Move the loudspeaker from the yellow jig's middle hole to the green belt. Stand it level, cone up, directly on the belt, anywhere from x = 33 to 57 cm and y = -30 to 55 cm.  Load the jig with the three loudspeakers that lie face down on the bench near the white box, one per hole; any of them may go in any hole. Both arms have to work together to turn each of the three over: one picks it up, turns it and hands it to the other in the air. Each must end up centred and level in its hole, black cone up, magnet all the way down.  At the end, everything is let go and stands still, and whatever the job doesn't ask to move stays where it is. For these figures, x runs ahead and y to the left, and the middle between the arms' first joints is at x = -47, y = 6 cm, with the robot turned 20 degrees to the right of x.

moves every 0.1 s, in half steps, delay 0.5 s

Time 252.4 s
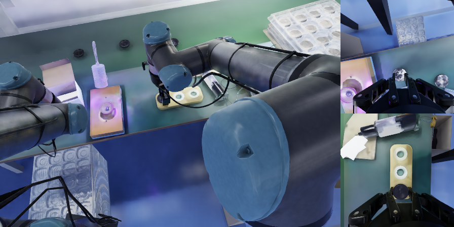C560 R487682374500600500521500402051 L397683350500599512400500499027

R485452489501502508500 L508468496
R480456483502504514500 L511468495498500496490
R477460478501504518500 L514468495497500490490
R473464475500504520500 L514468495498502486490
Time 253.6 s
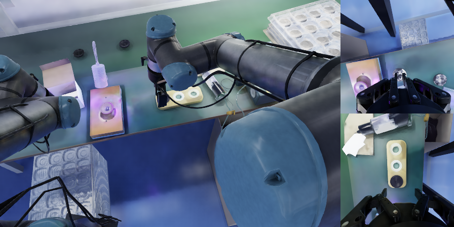C560 R482673369488599500518502402087 L400676348507599510400507500020

R466478468502508534500 L526474495495506466490
R465478470501510536500 L526474495496506465490
R466478468503510537500 L526474495494506464490
R466476468503510537500 L526476495494506464490
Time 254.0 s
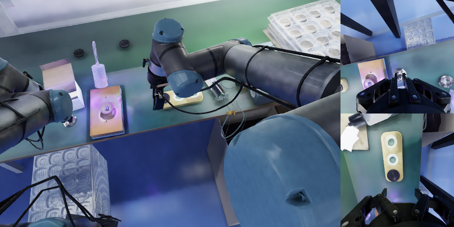C560 R478671365477597502515505401087 L402673347519598509402519501020

R466476468503510537500 L526476495496506462490
R466476468503510537500 L526476495494506461490
R466476468502510538500 L526476495494506461490
R466476468502510538500 L526474495495506459490
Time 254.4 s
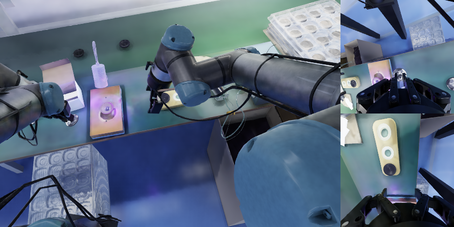C560 R473669361464593503510507401087 L405670347532594506405532503020

R465476467503510540500 L528474496494506458490
R466476468503510540500 L528474496494506458490
R466476468503510540500 L528474496494506458490
R466476468502510541500 L526474495494506458490
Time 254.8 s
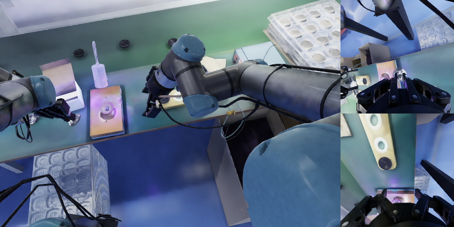C560 R469667357450586506505509401087 L408667346547588503412547505020

R468480466502510541500 L526474495495506459490
R468480466500510540500 L526474495495506459490
R468480466502510538500 L526474495494506458490
R468480466502510538500 L525474496494506458490
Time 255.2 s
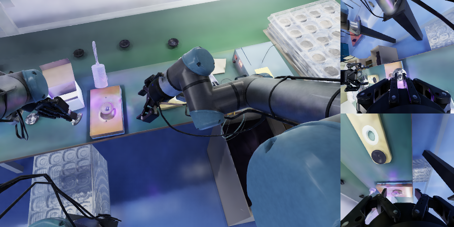C560 R465664353437577509499511401087 L412664345561579499421561506020

R468480466502510538500 L525474496494506458490
R468480466502510538500 L525474496495506459490
R469480465502510538500 L524474495495506459490
R467478464502508538500 L525474493494506461490
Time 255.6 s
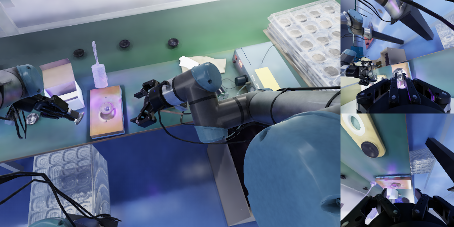C560 R461662350425565513493511401087 L415661344574567495433574506020

R466478462502508538500 L525474493494506461490
R466480462503508537500 L524476495496504462490
R467480464501508536500 L525476496494504464490
R467480464502508534500 L525476496494504464490
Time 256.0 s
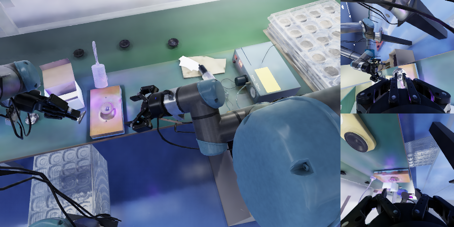C560 R457660346417553517486510401087 L418658343584553491447585505019

R467480464502508534500 L524474495495504466490
R465476470501508533500 L524474495495504466490
R464474471502506531500 L525474493496506468490
R463472476502506531500 L526476495495506469490
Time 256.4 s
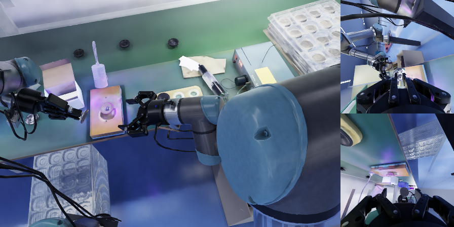C560 R453657342410539521481508402087 L421655342592538488462592505019

R463472483502506528500 L525476496496504472490
R465472487501506526500 L524478495496504475490
R467474491501506523500 L521478495497504478490
R470476493500504520500 L520482497497504480490
